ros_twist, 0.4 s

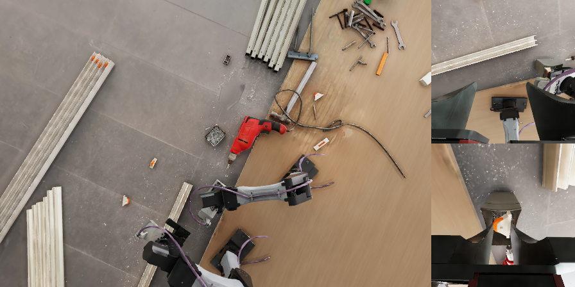R 226 65 90, 4 35 -94, 99 8 8, 30. L 276 276 313, 48 0 -88, 1 -100 0, 87. Camera 340 -57 1449, 3 -3 -100, -75 -66 0

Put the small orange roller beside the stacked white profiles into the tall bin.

right_twist: {linear: {x: -0.001, y: 0.001, z: -0.001}, angular: {x: -0.01, y: 0.01, z: 0.00}}
right_gripper: {position: 0.045}
left_twist: {linear: {x: 0.000, y: 0.000, z: 0.000}, angular: {x: 0.00, y: 0.00, z: 0.00}}
left_gripper: {position: 0.087}
